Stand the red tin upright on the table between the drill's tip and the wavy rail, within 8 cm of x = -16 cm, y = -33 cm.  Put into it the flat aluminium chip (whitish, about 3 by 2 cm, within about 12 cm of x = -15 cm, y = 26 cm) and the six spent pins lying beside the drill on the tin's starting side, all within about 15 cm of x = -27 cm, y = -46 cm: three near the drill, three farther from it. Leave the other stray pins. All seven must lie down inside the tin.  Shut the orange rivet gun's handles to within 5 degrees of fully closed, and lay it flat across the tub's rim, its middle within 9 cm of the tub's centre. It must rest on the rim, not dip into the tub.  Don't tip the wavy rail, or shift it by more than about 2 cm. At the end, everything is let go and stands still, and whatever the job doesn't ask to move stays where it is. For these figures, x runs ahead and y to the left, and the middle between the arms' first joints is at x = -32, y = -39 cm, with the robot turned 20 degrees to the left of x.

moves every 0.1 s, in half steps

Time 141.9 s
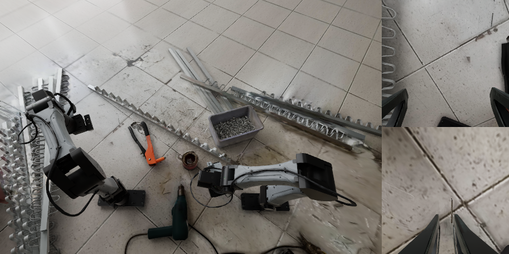C560 R525726297496599513596500528020 L379683345491597522592500540098

R510508510508504498500
R512506509508504498500
R512506509508504498500
R512506507508504498500
R512506507508504498500
R512506509508504498500
R514506509508502498500
R514506507508502498500
R514506507508502498500
R514506507508502498500
R514506509508504498500
R514504509508504498500
R514504507508502496500
R514504507508502496500
R514504509508502496500
R514504507508502498500
R514504507508502498500
R514504507508504496500
R514504507508502496500
R514504507508502498500
R514504507508502498500
R514504509508502496500
R514504509508502496500
R514504507508502498500
R517506513508500498500
R519508517508496498500
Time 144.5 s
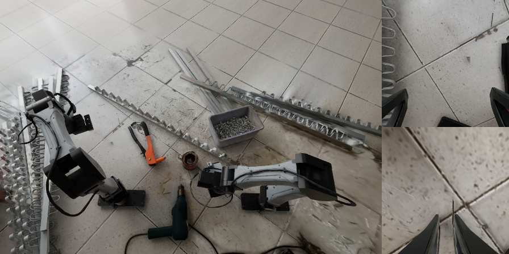C560 R525726297496599513596501528020 L379683345491597522592500540098

R519514517508494498500
R517516515508496498500
R513514511508496498500
R510516510508498498500
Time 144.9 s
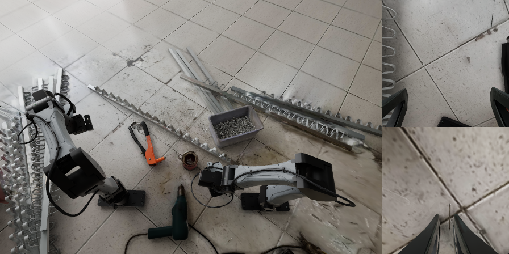C560 R526728298496599513595500530020 L379683345491597522592500540098

R512520509508500498500
R514522509508500498500
R500500500500500500500
hold
R500498500
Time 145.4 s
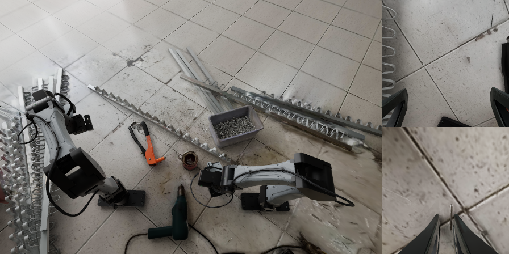C560 R525728298495599512595501530020 L379683345491597522592500540098

hold
hold
R504498504
R504498504
R504504504504500500495
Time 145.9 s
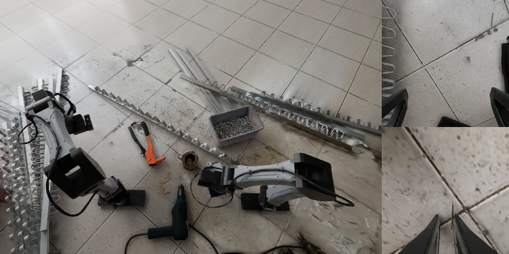C560 R525728298495599512595501530019 L379683345491597522592500540098

R504510504502500500495
R504510504502500500494
R504510504502500500494
R504510504504500500495
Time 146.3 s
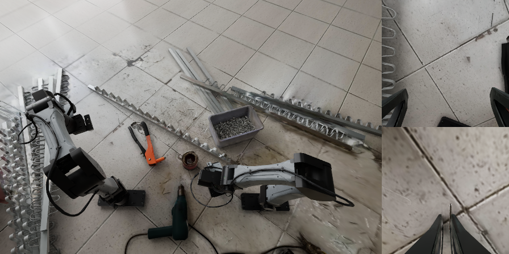C560 R525728298495599512595501530012 L379683345491597522592500540098

R502510502504500500495
R500510502502500500495
R500510502502500502495
R498508502502500502495
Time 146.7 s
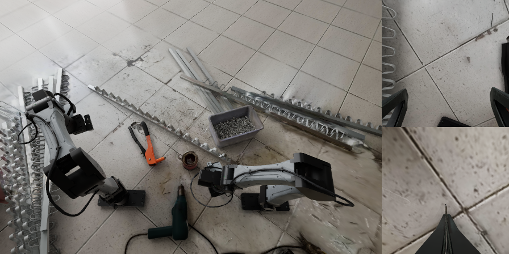C560 R525728298496599512595501530001 L379683345491597522592500540098

R500510500
R502510500
R502510500
R502486500502494500500
R502464502502486500507
R500438504502476500500
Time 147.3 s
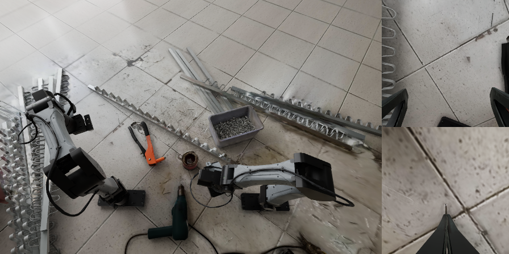C560 R524726298495599512594501534001 L379683345491597522592500540098

R494414508504466500500
R495416514504460498500
R499428516502458494500
R499444520502458492500
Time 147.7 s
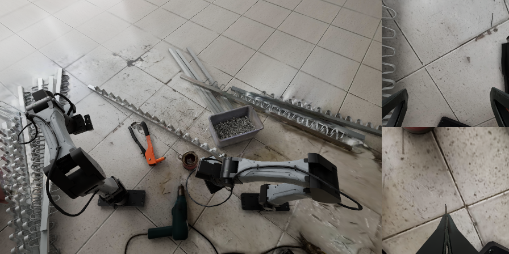C560 R520714301490599512587503549001 L379683345491597522592500540098

R495452522502456492500
R485464527502456492500
R477472531500456492500
R470482537500458492500
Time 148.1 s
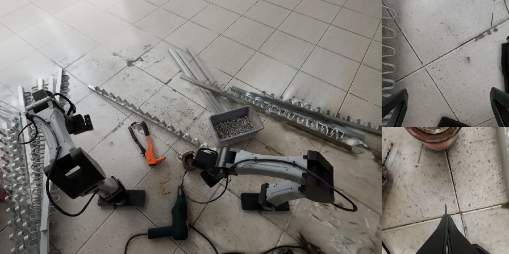C560 R516708306490599510576501565001 L379683345491597522592500540098

R464486542500458494500
R458492546502456496500
R452496548502456498500
R448498553502456498500
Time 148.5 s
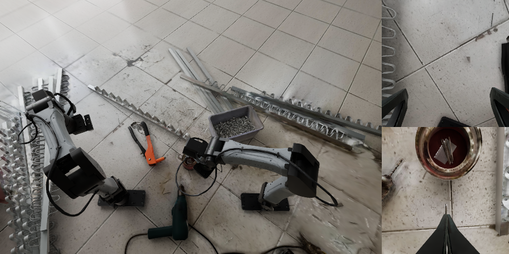C560 R509708315491599508563499578001 L379683345491597522592500540098

R446498551502458500500
R458496538502468502500
R465496530502472502500
R471494525500474502500
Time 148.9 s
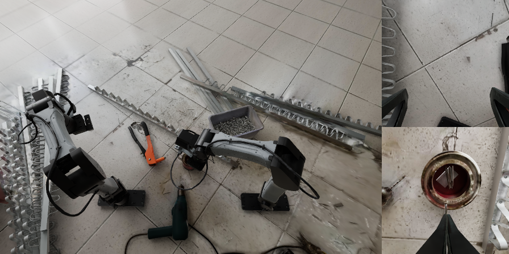C560 R502709321491599507550498586001 L379683345491597522592500540098

R471494525500478502500
R477496521500482500500
R485496513500486500500
R488498509498488500500
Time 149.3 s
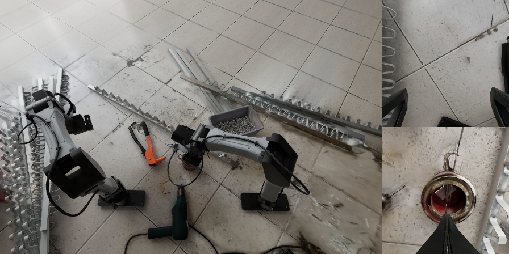C560 R498709325489599507544498590001 L379683345491597522592500540098

R492498508498490498500
R490498510498490498500
R490496510498490498500
R490496508498490500500
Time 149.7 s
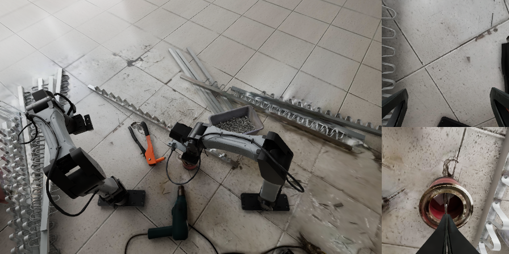C560 R496709327489599506539498592001 L379683345491597522592500540098

R496496504498494500500
hold
hold
hold
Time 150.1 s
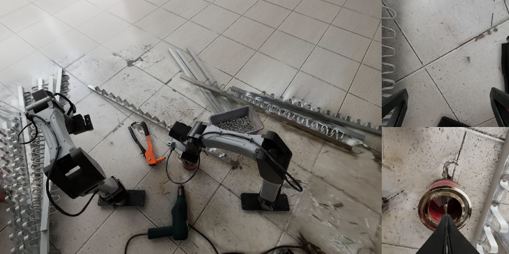C560 R495709328489599506537499593001 L379683345491597522592500540098

hold
hold
hold
hold
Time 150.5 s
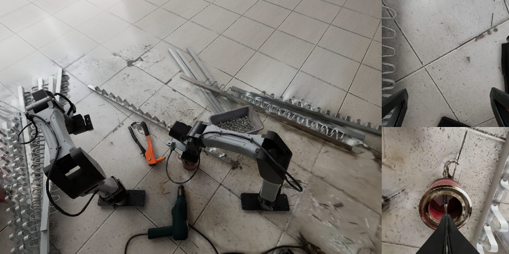C560 R495709328489599505537499593001 L379683345491597522592500540098

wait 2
R502506498
R504512496
R504522498
R504530498
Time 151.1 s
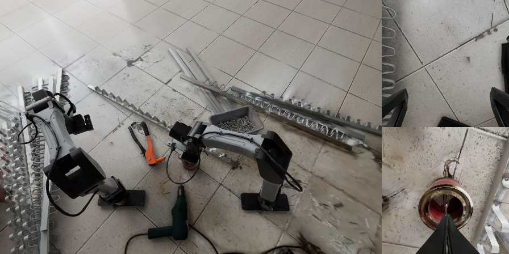C560 R496710327489599505537499593001 L379683345491597522592500540098

R502532498
R500528498
R500528500
R500528500
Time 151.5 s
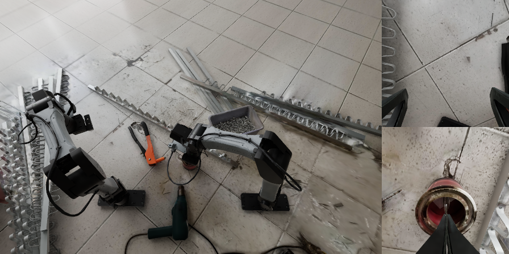C560 R496713327489599505537499593001 L379683345491597522592500540098

R500530498
R502530498
R502524498
R502518498
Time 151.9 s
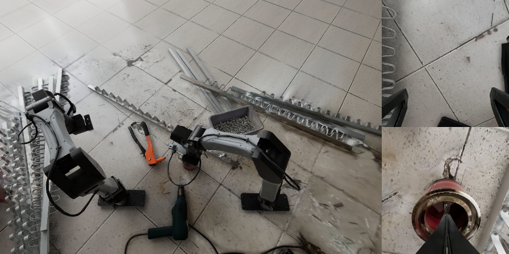C560 R496715327489599505537499593001 L379683345491597522592500540098

R500514500
R502512498
R504512498
R504512498
R504512496
R504512496
R504512496
R504512496
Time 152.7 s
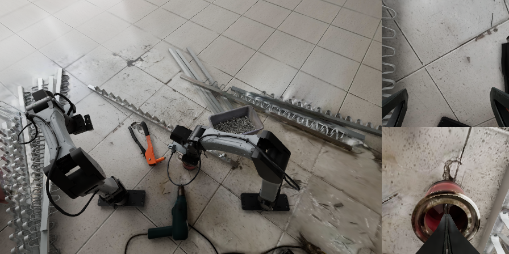C560 R495715328489599505537499593001 L379683345491597522592500540098

R504512496
R504510498
R502506498
hold
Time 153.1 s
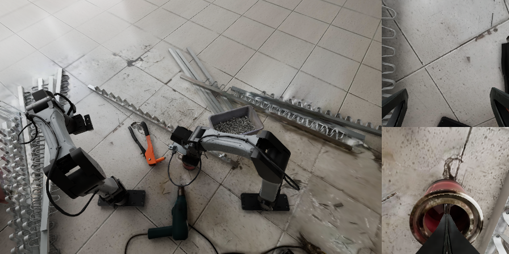C560 R496717327489599505537499593001 L379683345491597522592500540098

hold
R500502500500500500521
R502502498500500498521
R500480498500500498513
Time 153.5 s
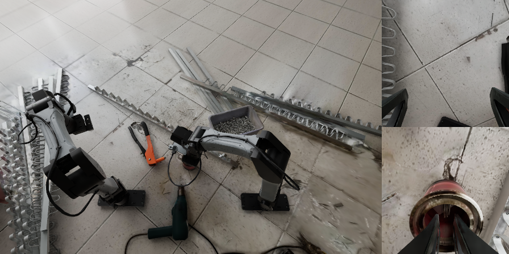C560 R496717327489599505537499593020 L379683345491597522592500540098

R502460498
R492440504502502500500
R482428509504504504500
R461442516510518510500
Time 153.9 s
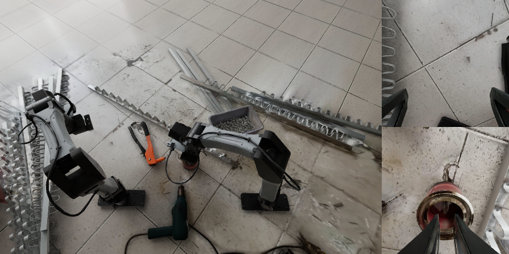C560 R493710329487599506538499593021 L379683345491597522592500540098

R447460523517530513500
R429480527519538515500
R416490536523544519500
R434490535521536517500
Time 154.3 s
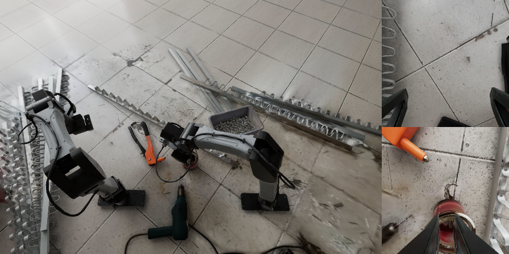C560 R484709331483598514550496586021 L379683345491597522592500540098

R432486539523538519500
R424480546525540523500
R432480539523534519500
R426484542525536521500
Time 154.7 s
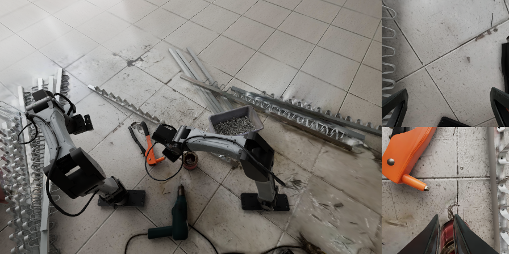C560 R475709335480595525563493577021 L379683345491597522592500540098

R422486544527540523500
R434482539523534521500
R430484541525536521500
R426482546527540523500
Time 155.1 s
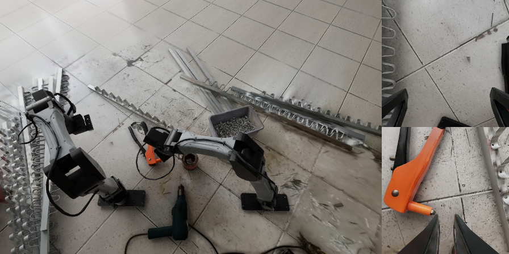C560 R467711338478592534572492569021 L379683345491597522592500540098

R416484550529542527500
R418488548529542525500
R430488545527540523500
R436484545527540523500
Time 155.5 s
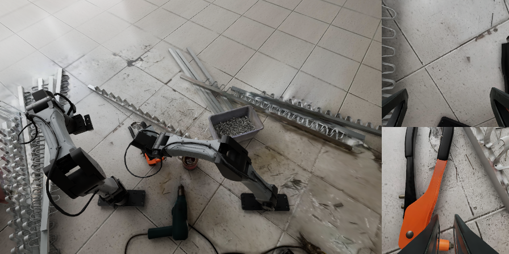C560 R453713344477585548584492553021 L379683345491597522592500540098

R458480534521530519500
R463480530519528517500
R467480528519524515500
R467480526519522513500
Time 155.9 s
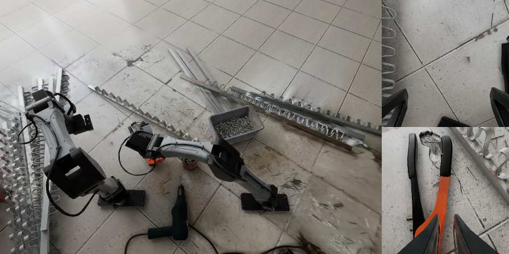C560 R448713347477580555590495544021 L379683345491597522592500540098

R473486521517520511500
R479486517514518509500
R481486517514518507500
R483484517514516507500
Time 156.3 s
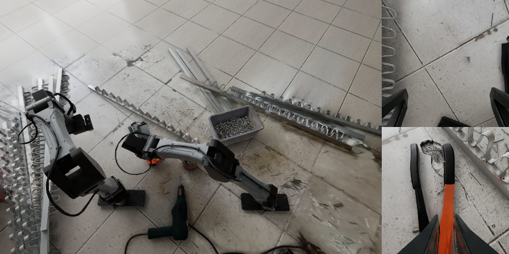C560 R444714349478577559592497539021 L379683345491597522592500540098

R485486515514516505500
R487488515512516505500
R489486513512514505500
R496486510510510504500
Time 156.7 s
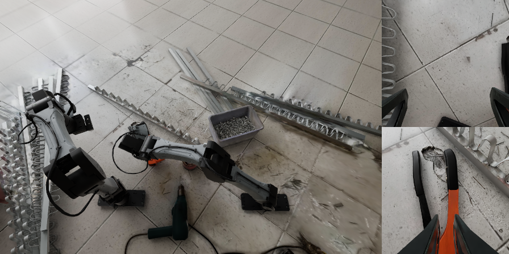C560 R441714350479576562594498535021 L379683345491597522592500540098

R500486506510508502500
R500484506508508502500
R500484506508508502500
R498484506508506502500
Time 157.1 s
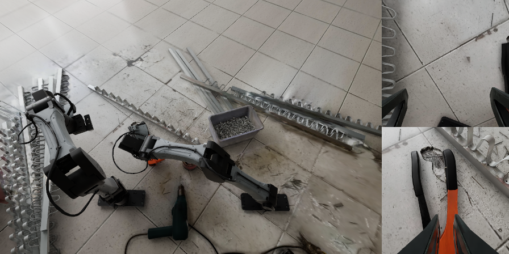C560 R442714350479575562594498534021 L379683345491597522592500540098

R498486506508506502500
R498486506510506502500
R498486506510506502500
R498486506510506502500
R498488506508506502500
R498486504508506502500
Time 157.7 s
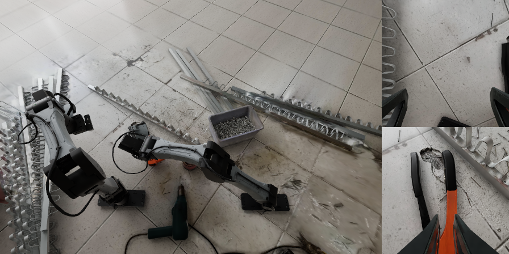C560 R442714351480575563594497533021 L379683345491597522592500540098

R498488504506504502500
R498490504506504502500
R498490504506504502500
R498490504506504502500
R498490504506504502500
R498490504506504502500
R498490504506504502500
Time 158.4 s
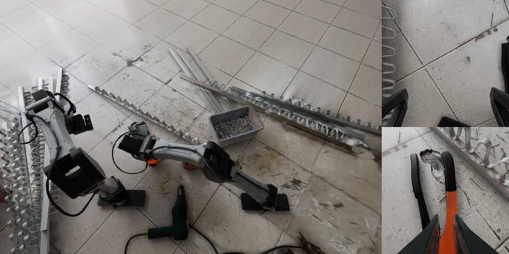C560 R442713351480574564594497533021 L379683345491597522592500540098

R498492504504504502500
R498494502
hold
hold
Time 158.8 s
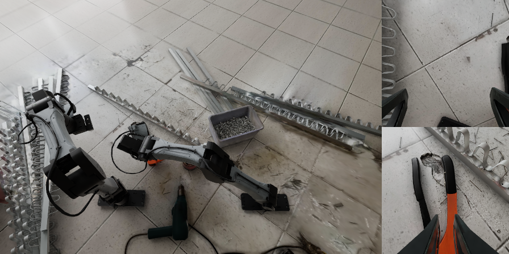C560 R441712351480573566595497531021 L379683345491597522592500540098

hold
hold
hold
hold
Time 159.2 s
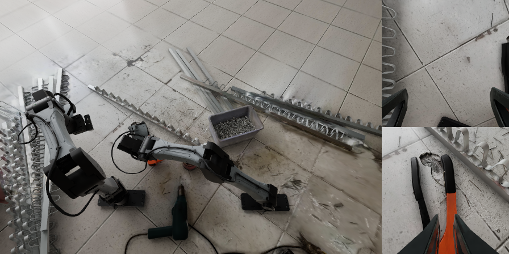C560 R441713351481573566595497531021 L379683345491597522592500540098

R498504502500498500540
R494508504500498500540
R492512506500496500540
R488516509500496500538
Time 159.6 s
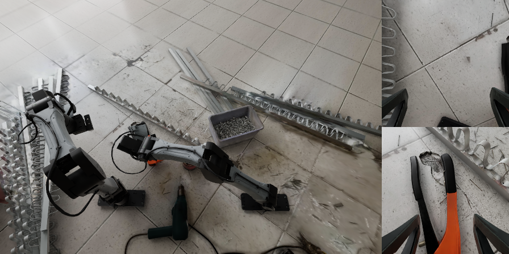C560 R441713351481573566595497531068 L379683345491597522592500540098

R486516511500494502529
R485512513500494502511
R485512513500494502500
R484514511500492502500
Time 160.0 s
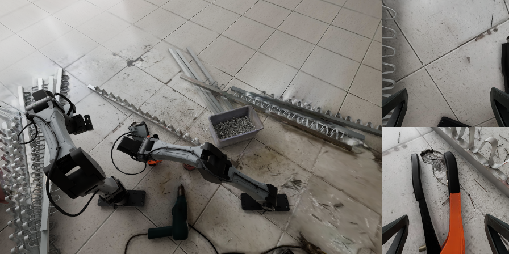C560 R440716352481573566595496532097 L379683345491597522592500540098

R486526507500494502500
R490532506498494504500
R494540504
R498536504
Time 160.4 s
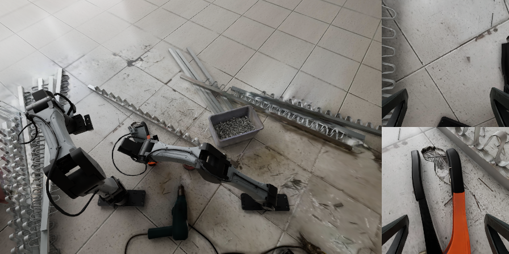C560 R439720352479572566594496533097 L379683345491597522592500540098

R496528504
R494526504
R498530504
R498532504
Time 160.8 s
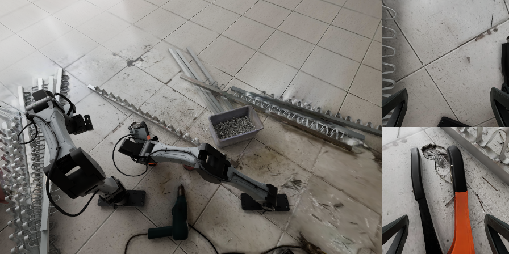C560 R438721352479572566594497533097 L379683345491597522592500540098

R500534504
R500534504
R500530504
R500522504
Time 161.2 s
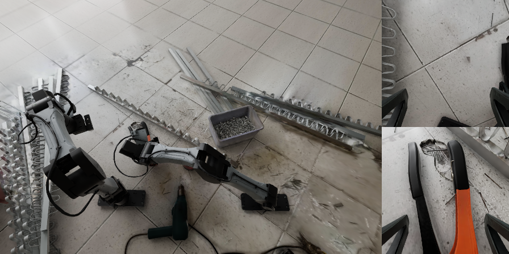C560 R438724352479572566594497533097 L379683345491597522592500540098

R500518504
R500516504
R502516504496496498500
R502516504496496498500
R502516504496496498500
R502514504496496498500
R502514504496496498500
R502514504
R502514504496496498500
R502514504
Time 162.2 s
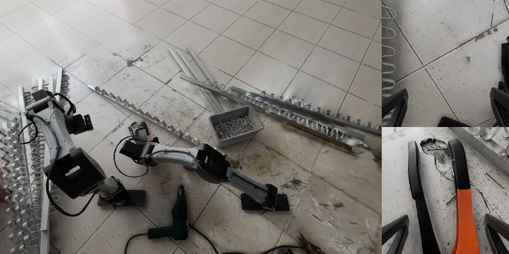C560 R438725352478572566594497534097 L379683345491597522592500540098

R502512502
R502510502
R500510500
R500510498
R500508500
